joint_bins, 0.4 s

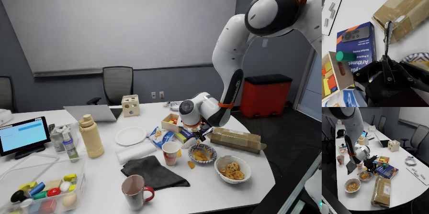R joints 0 40 7 -120 -81 142 5, 552 -5 58, 23 -53 -82, -92 16 -36, 7. Camera 18 590 630, 77 -48 -42, -56 -83 -7

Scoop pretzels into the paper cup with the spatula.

129 129 130 129 129 126 128 1
